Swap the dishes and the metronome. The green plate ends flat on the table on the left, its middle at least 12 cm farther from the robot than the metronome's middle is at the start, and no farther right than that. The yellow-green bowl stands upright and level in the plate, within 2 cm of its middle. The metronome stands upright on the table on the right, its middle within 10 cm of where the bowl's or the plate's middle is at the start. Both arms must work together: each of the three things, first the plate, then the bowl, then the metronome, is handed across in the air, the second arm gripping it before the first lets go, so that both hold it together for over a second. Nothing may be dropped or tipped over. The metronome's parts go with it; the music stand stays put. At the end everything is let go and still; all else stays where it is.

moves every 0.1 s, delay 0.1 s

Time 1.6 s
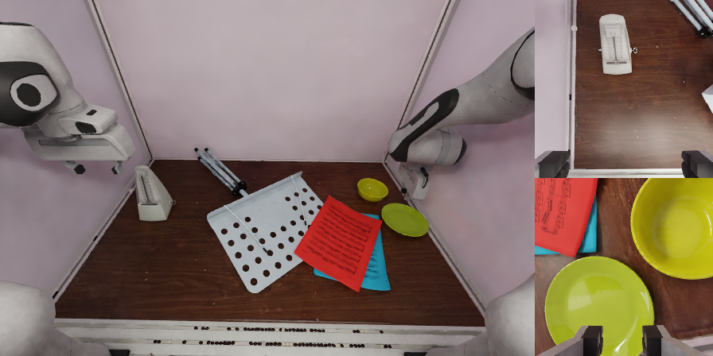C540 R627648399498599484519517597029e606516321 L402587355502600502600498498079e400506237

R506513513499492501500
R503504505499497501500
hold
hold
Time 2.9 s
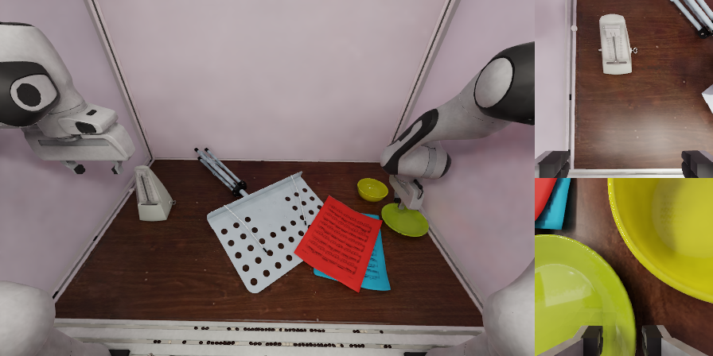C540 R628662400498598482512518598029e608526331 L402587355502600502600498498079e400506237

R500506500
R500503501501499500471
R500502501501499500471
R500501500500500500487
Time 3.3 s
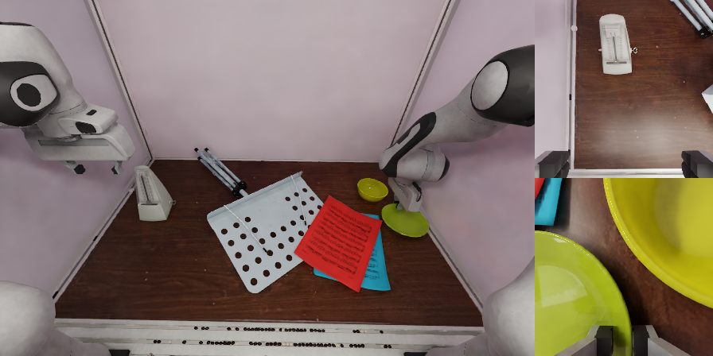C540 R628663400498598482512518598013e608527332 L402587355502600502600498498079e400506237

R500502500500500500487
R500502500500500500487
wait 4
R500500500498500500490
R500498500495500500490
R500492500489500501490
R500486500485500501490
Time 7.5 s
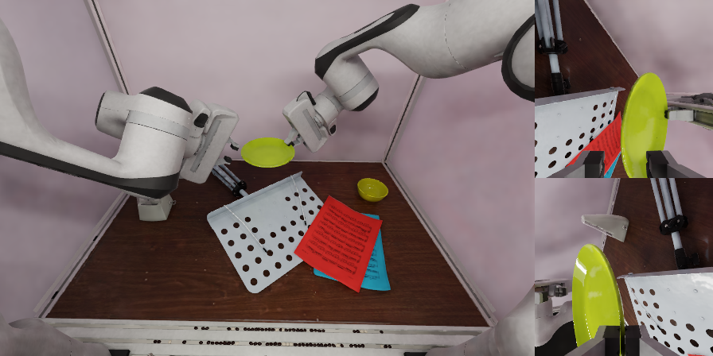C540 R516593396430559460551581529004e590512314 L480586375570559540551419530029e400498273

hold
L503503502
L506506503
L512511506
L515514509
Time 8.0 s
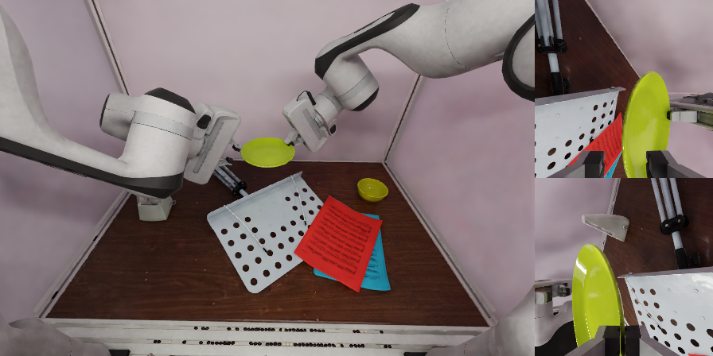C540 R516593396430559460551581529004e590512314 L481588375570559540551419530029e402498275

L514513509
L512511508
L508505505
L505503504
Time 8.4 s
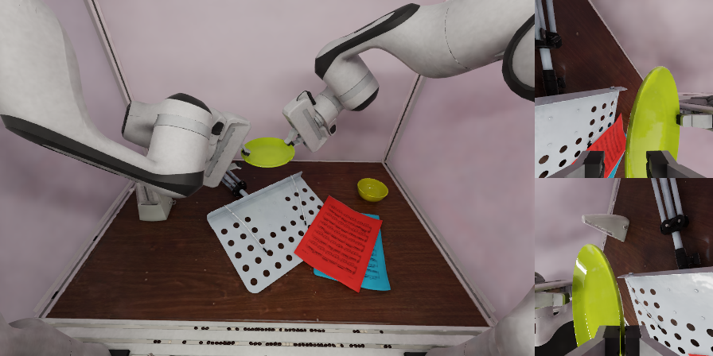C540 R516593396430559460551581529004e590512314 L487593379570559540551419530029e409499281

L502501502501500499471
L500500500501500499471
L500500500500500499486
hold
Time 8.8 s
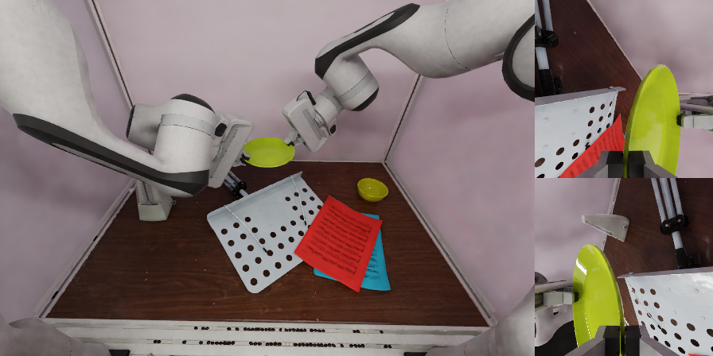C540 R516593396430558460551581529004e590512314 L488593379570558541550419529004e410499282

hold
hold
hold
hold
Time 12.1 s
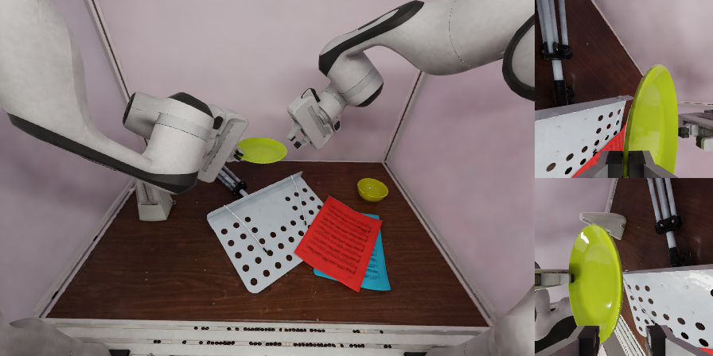C540 R522591399434562457553579532033e590513315 L481593385562567541555426537004e409499282

R509502506500495498500 L486500510495497506497
R523507512501488492500 L478498518493495508497
R516506508501491493500 L478499517493495508497
R524511515501487490500 L472498522491494511497
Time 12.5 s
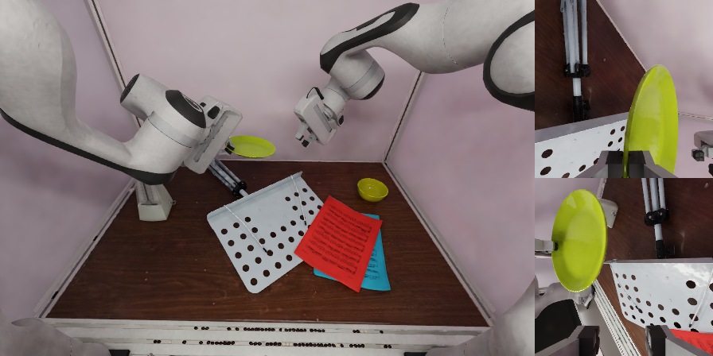C540 R529594402445567450554574540033e590517320 L473592391552576538560435547004e408499283

R515507508501491494500 L476499519492495509497
R525514513501484489500 L468498526490490511497
R534521517503477485500 L459499534489484513497
R543527523504472480500 L454500539490476511497
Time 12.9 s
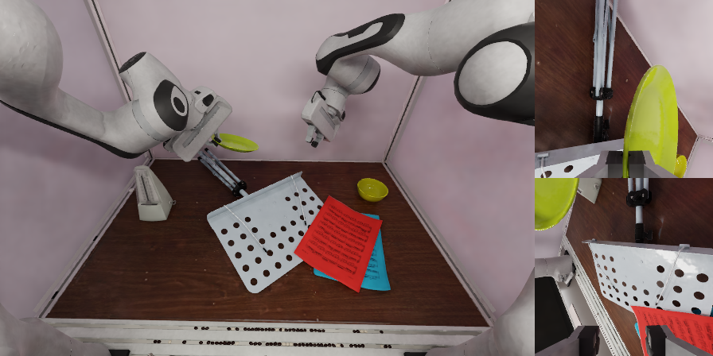C540 R541600406471576442554563556033e588525328 L459592402534588534560452564004e407500286

R540525525503473482500 L458500536493472507497
R541523522503473481500 L467504530497469503497
R541523522504474481500 L466504530499465502497
R541525522504473482500 L464504531501464501497
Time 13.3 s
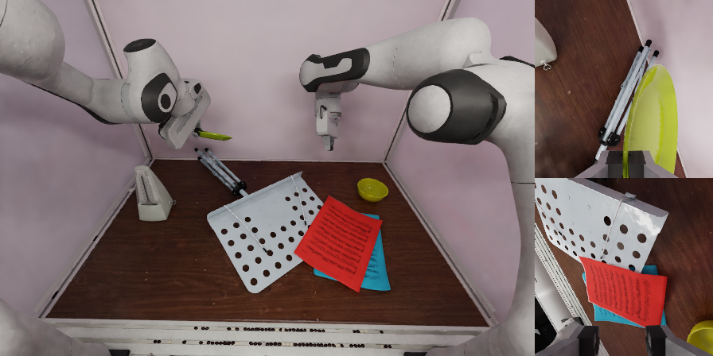C540 R559611416517581444542546579033e583537337 L442592416512591539525460588004e408502294

R541525522504473482500 L465504530500464501497
R541525523504474481500 L465504530500464501497
R542525522504473481500 L465504531499464502497
R541526520503474483500 L465504531500465502497
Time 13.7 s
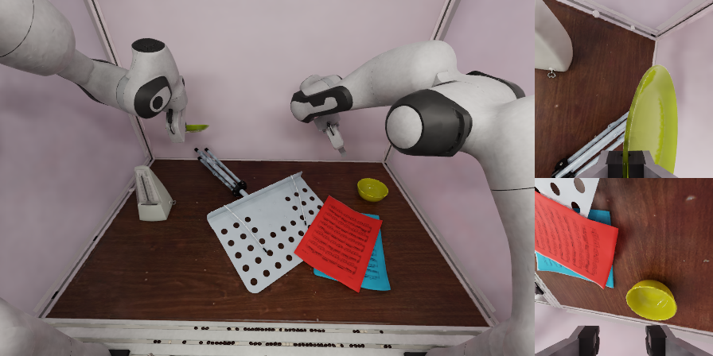C540 R575620424554574460521534592033e578542338 L429594427493592540481460589004e409504301

R540527518503476484500 L466504531500465501497
R536529513503482488500 L466507529500466501497
R531533508502487491500 L466510528499467501497
R524533503501493496500 L468522526499471501497
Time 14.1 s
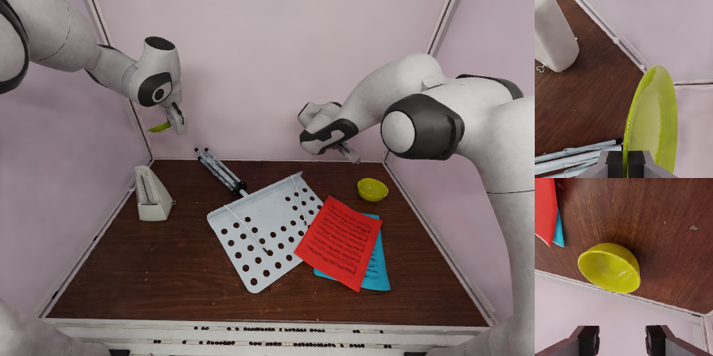C540 R593634431578560485497529596033e577543338 L412597440471591529434460564004e413512314

R519531500501497499500 L470532524499475501497
R511520499 L474546518500480500497
R507512499 L478552515500485500497
R501505500 L485557510500491500497
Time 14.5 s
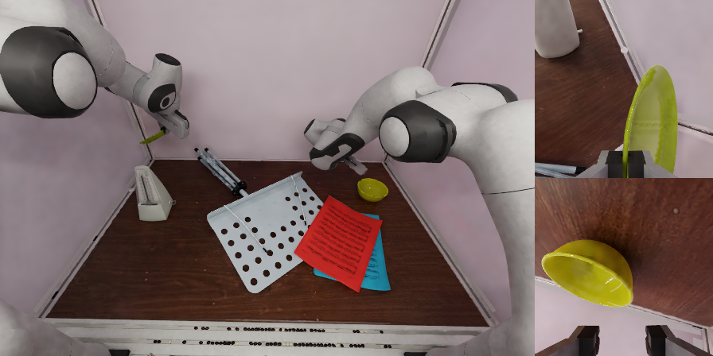C540 R599643431579559487495528596033e578546340 L401614447464591518418460541004e417523328

R500502500 L490558508500494500497
L497556504
L499553503
L501543502
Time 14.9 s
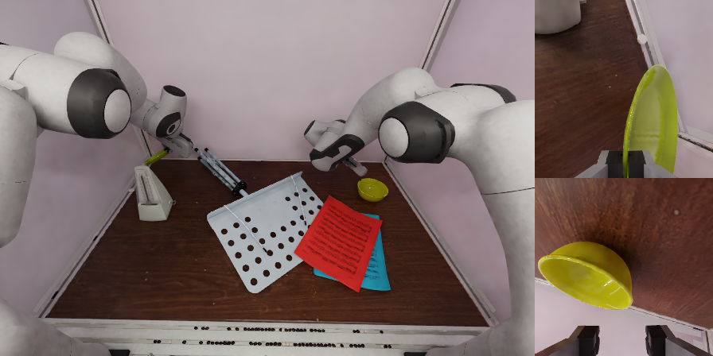C540 R599644431579559487495528596033e578546340 L398638449462591516416459536004e419534337

L501536501
L504526500499500498497
L506523498499500497497
L507520498499500496497
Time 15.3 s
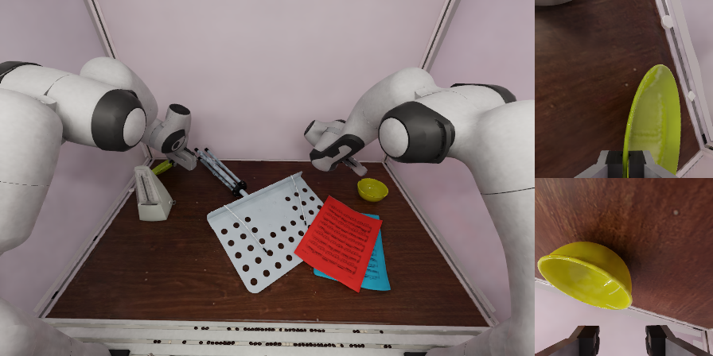C540 R599644431579559487495528596033e578546340 L400649449463592515416460537004e420541341

L507523497498500495496
L506522497497500493495
L504520498497500493494
L503517498497500493493
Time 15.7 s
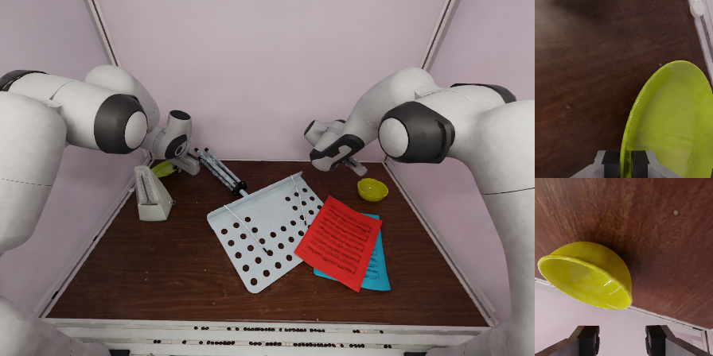C540 R599644431579559487495528596033e578546340 L403657447471595512413469538008e418544343

L503517498497500494492
L502513499498500495491
L501509499498500497491
L500506499
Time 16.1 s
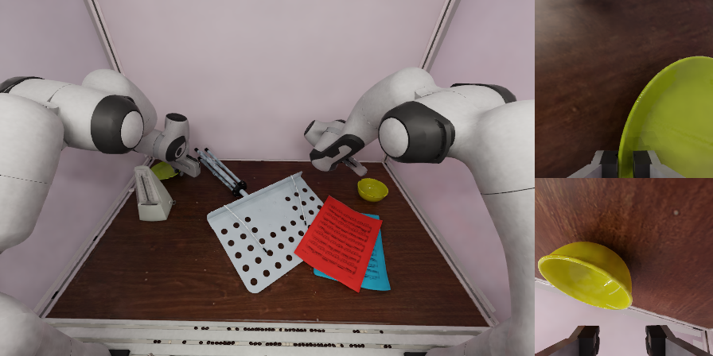C540 R599644431579559487495528596033e578546340 L404661447477597510411475538010e416546344

L500505499
L500505499
L500505499
L500504499
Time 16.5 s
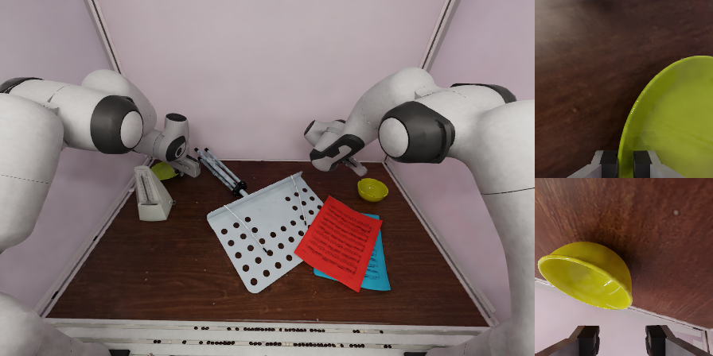C540 R599644431579559487495528596033e578546340 L404662447477597509411475539011e415546345

hold
hold
hold
R503504500 L500501500500500500514
R505507499 L500501500500500500512
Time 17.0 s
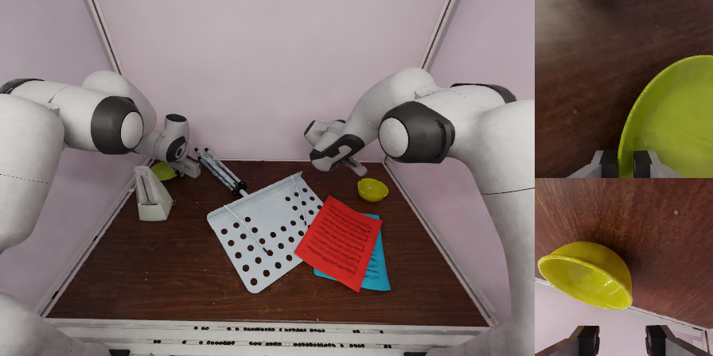C540 R599644431579559487495528596033e578547340 L404662447477597509411476539011e415547345

R511514499 L500500500500500500511
R515518499 L500497502
R516519500 L502491501
R513517500 L503487498
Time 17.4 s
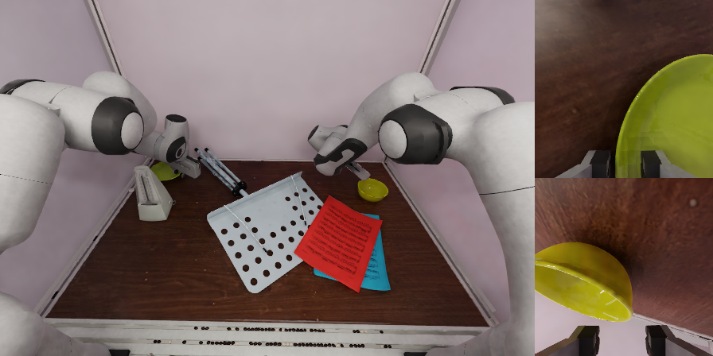C540 R605651430579560487495528596033e579548341 L404662447478597509411476539021e415546344

R508514500 L506475496
R507513500 L507467495
R506510500 L505471496
R505506500 L503482497
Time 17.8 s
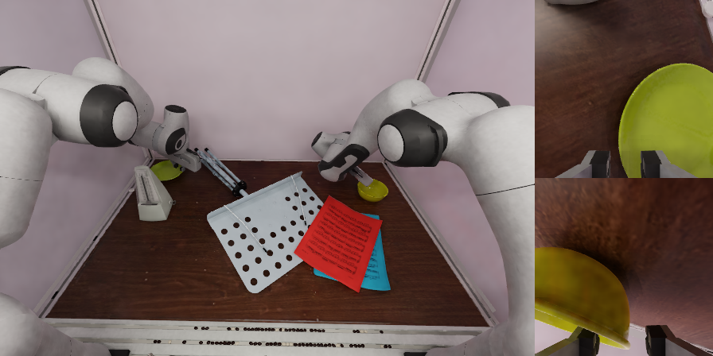C540 R608656430579559487495528596033e580551343 L407650446478597509411476539021e416540341

R502502501500500499466 L500495498
R500501501500500499466
R500501501500500500483
R500500501500500500494
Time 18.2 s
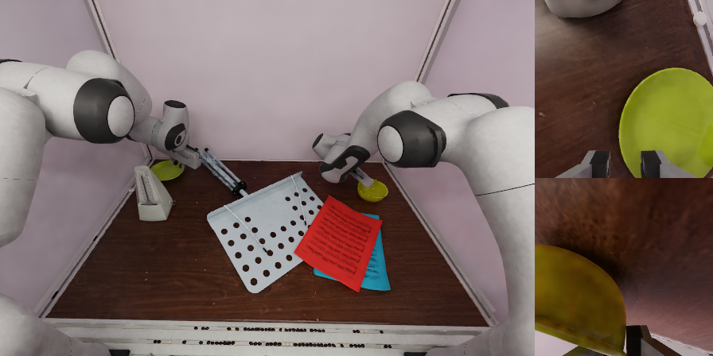C540 R608657430580559487495528596006e580551343 L407649446478597509411476539021e416538340

R500500501500500500494
R500500501500500500494
hold
hold
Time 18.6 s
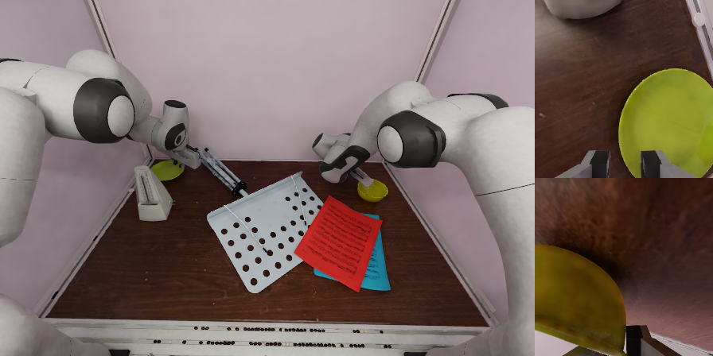C540 R608657430580559487495528596006e581551343 L407649446477597509411476539021e416537339

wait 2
R500495500 L502495499500501499500
R500490500 L504489498
R496477495500504500494 L508476495500502498500
R493468490500507500494 L511467493499503497500
R484460481500515500494 L514456490499504496500
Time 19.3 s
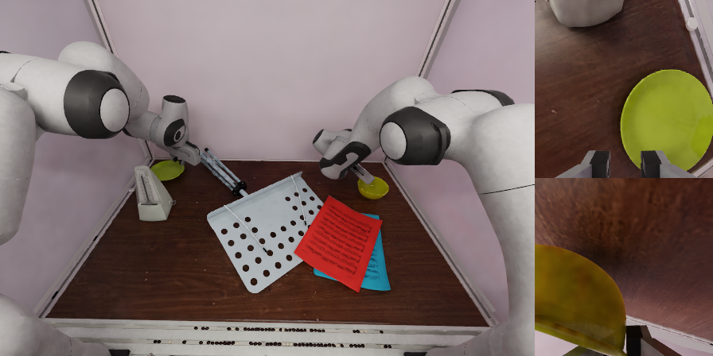C540 R607649429579559483500528596006e581548341 L410640444480597510412477541021e416532336

R479458475500522500494 L515452490499505496500
R472458468499529500494 L519454488499506495500
R468459467499532501494 L522458488498507495500
R465464467499534501494 L529467486498510493511
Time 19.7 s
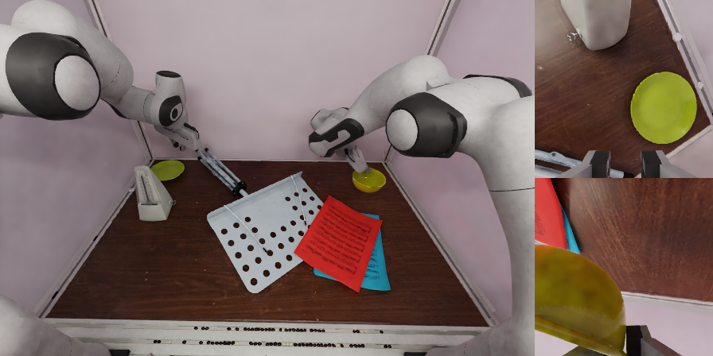C540 R596631416566559453538528588006e580542339 L417620440487599511415483549021e414521327

R464467470500534500494 L535473485498512491511
R461473473500535500494 L543481482498514488507
R458477475500535501494 L545484482498515487500
R457479477500536501494 L547485482498516487500
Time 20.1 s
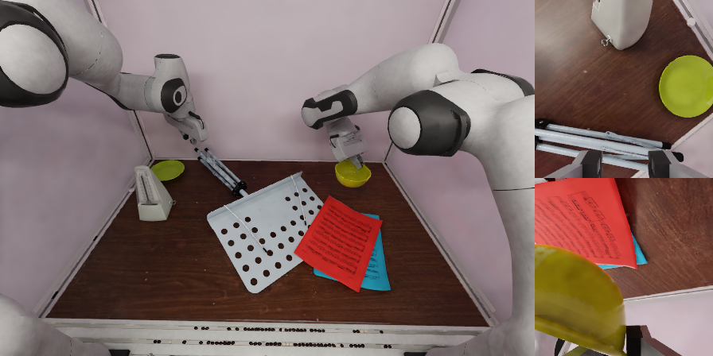C540 R579619404534559427577527558006e581540338 L435610433504600509425497566032e413515319

R457480476500536501494 L547484482498517487500
R456479476500536501494 L547484482497517487500
R456480475500536500494 L546484482497516487500
R455482476500536500494 L547484483498516487500
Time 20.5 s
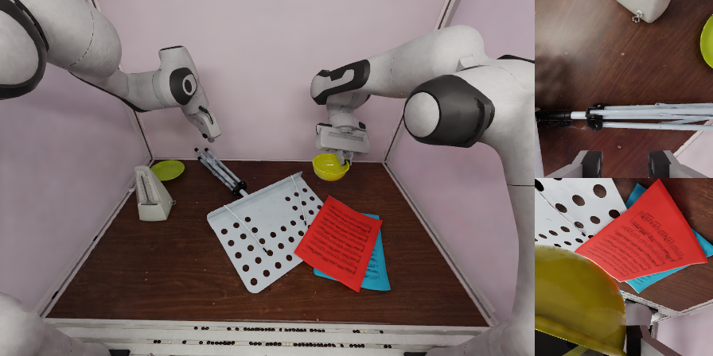C540 R563611396497559419595527516006e585534335 L452604425521598503442509581032e413512316

R456484476500536501494 L548483483498516487500
R455487478501537501494 L547483483498517487500
R454490481501537500494 L546483484498517487500
R453494484501536500494 L546483484498516487500
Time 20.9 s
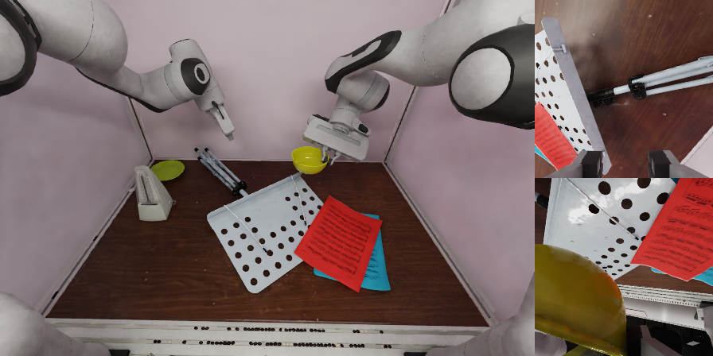C540 R541603388451559436587527459006e588517319 L475597416539592492470521593032e415512314

R453497487500536500494 L548483484497516487500
R453498488500537500494 L543485486498515488500
R453497488501537500494 L537486488498513490500
R454497488501537500494 L524491493499509493500
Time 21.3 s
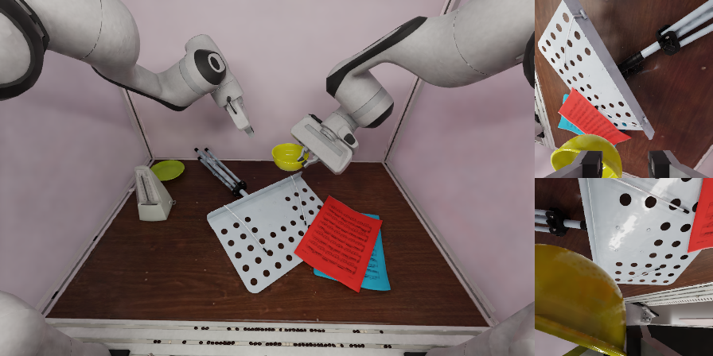C540 R521602384425559470553527420006e588507304 L493591409550584480494527596032e416513316

R454497488501536500494 L516493496499506495500
R460499490501532499494 L506497499499502497500
R465498492500529499494 L502498500
R478498496500520500494
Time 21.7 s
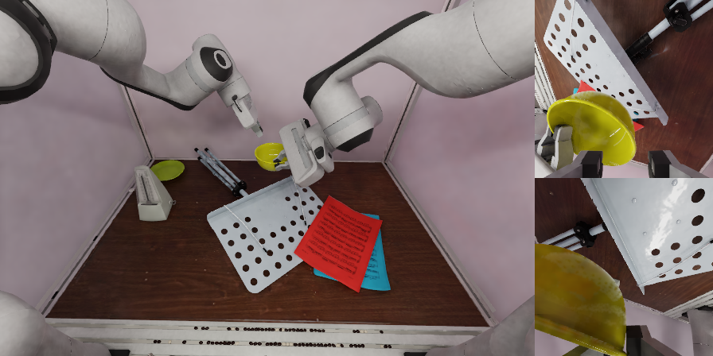C540 R505600381420559504515527405006e587503293 L497589408552582477500528596032e417514317

R488499498501512500494
R498500501500505501494
hold
hold
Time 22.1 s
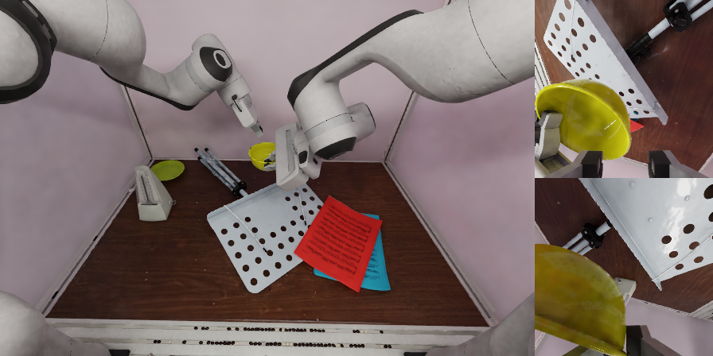C540 R500600380421559516501528404006e585503291 L497589408553582476500528596032e417514317

hold
hold
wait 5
L503504499
L506508498500500501500
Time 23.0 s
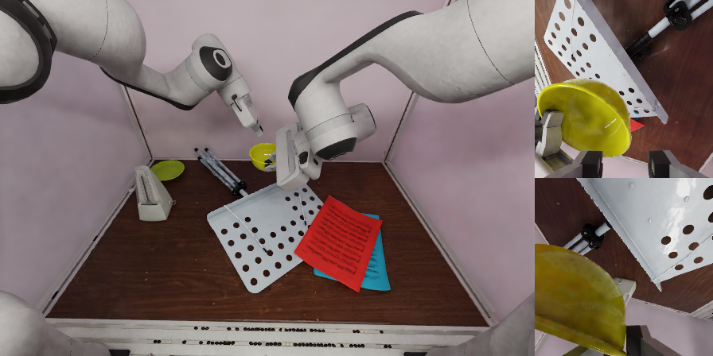C540 R500600380421559517500528404006e585503291 L497589408553581476500528596032e417514317

L511517497501500502500
L514522496501500503500
L513522495
L509518496
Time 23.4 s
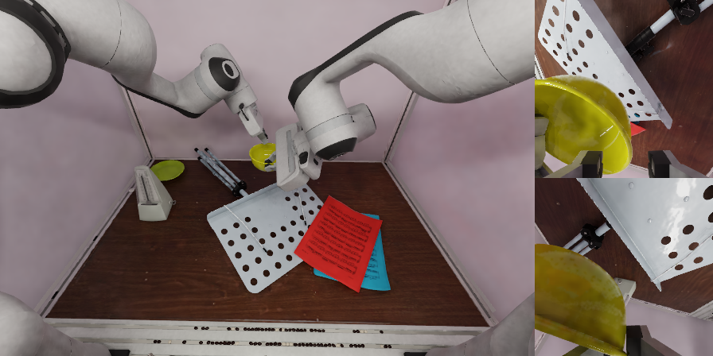C540 R500600380421559517500528404006e585503291 L503597406551582476500528596032e419516319

L504511498
L503507499
L502503500501500501469
L501502500500500501469
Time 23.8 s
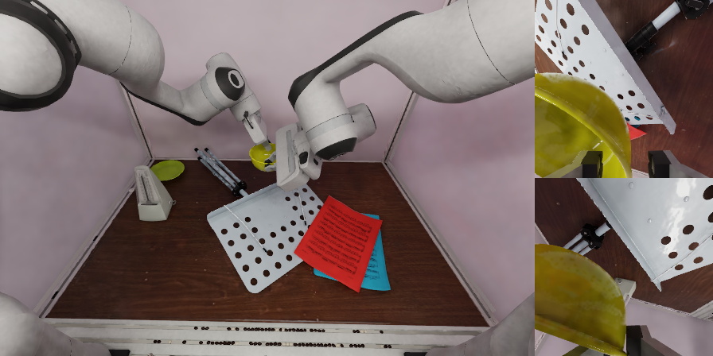C540 R500600380421559517500528404006e585503291 L504600405551583476500528596016e420517320

L500501500500500501485
L500500499500500500495
L500500500500500500495
L500500500500500500495
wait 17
R500500501500500500522
R500500501500500500522
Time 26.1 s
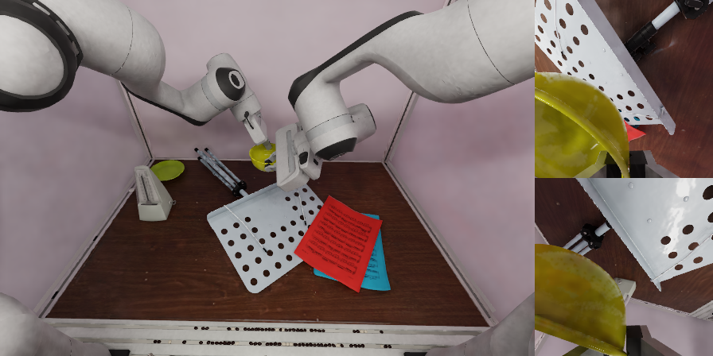C540 R500600380421559517500528404008e585503291 L504600405551583476500528596005e421517320

R500500500500500500519
R500503496 L499498502
R500502497 L499499502
hold
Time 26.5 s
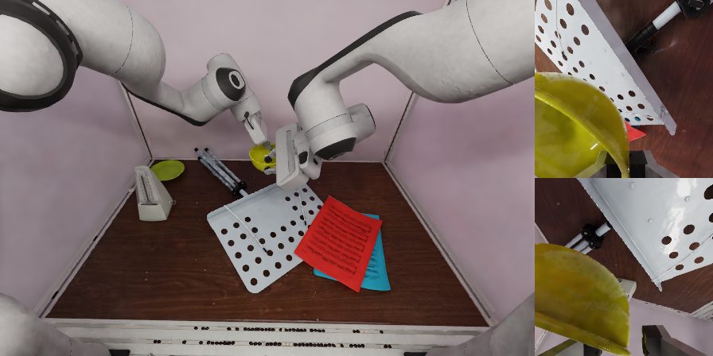C540 R500600380421559517500528404027e585503291 L504600405551583476500528596005e421517320

hold
R503496499
R506492498 L499500500
R512484497 L492500502500506500495
R517479497 L486500503500512500495
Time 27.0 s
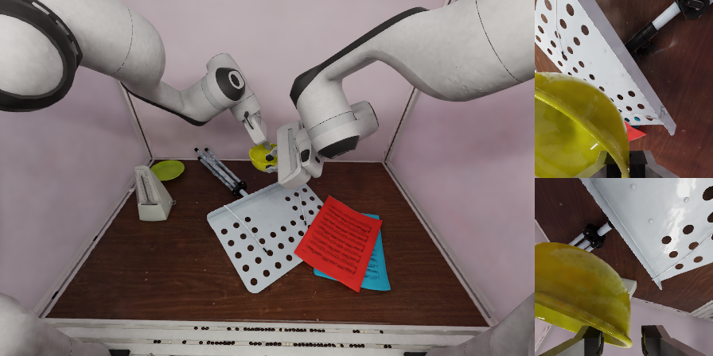C540 R502597380421559517500528404027e588502289 L503601405550583475503527596005e420518321

R521476500496497502540 L473500506499521500495
R521476503494494504540 L465501508500528500495
R521479511491491507536 L458501510499532500495
R518481515489490509515 L456500511499534500495
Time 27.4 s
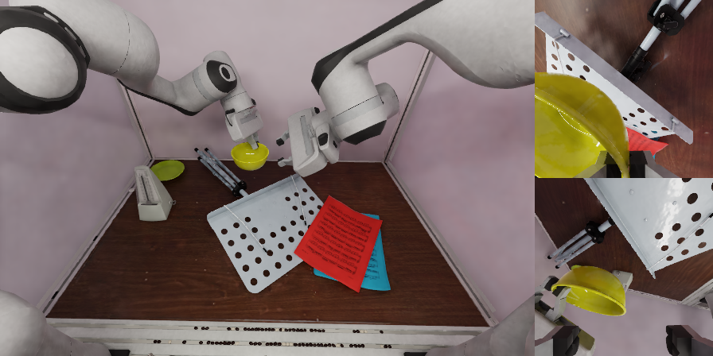C540 R511586381417555507505521402073e593500286 L489601408538582458540527588005e418523328

R516483518488488510505 L456500511499536501495
R516484520488488510500 L456500511499536501495
R514485518489489509500 L456500511499535501495
R512487515490491508500 L455500512499535500495
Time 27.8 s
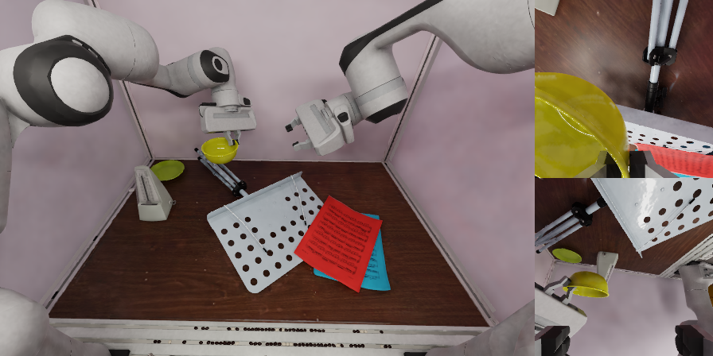C540 R518579388410541484520506402076e594502293 L470602412510582443579528554005e417533336

R507491510493494505500 L455501514500535500495
R504495507496496503500 L455502515500535501495
R501498503 L456504517500536501495
L456504518500536501495
